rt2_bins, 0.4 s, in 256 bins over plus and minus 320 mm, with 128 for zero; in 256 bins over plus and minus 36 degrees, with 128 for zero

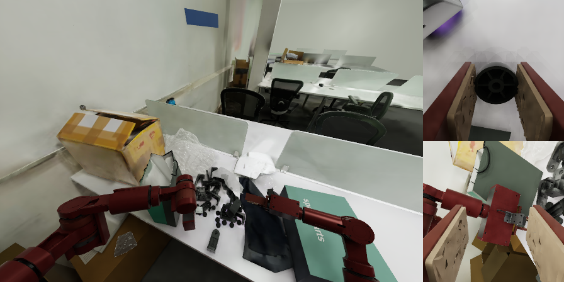R 480 -147 240, 41 88 -22, 30 -36 -89, 34. L 489 84 34, -1 0 -100, -99 -15 1, 22. Base. Camera 226 -1 703, 78 0 -62, 1 -100 2

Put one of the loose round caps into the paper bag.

0 128 128 128 128 128 128 139 130 129 132 128 127 127 255 128 128 128
